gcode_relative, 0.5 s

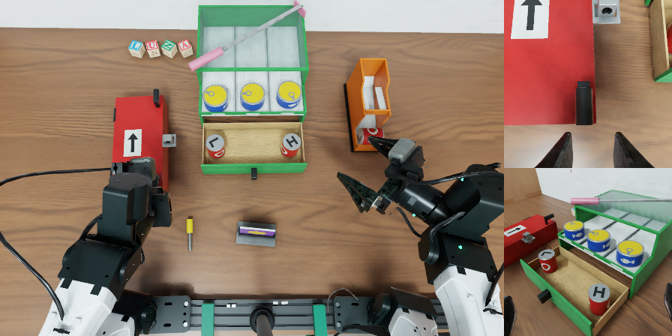R 277 -168 236, 66 73 -21, 74 -67 1, 94. L 240 228 124, 63 2 -78, 6 -100 2, 28. Camera 72 39 785, 32 -2 -95, 0 -100 3

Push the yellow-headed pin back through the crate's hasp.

T1 G91 G1 X0.0 Y0.0 Z0.0 A0.0 B0.0 C0.0 S93.7
T2 G91 G1 X-49.7 Y-43.4 Z-82.5 A-2.4 B21.9 C-1.1 S27.8
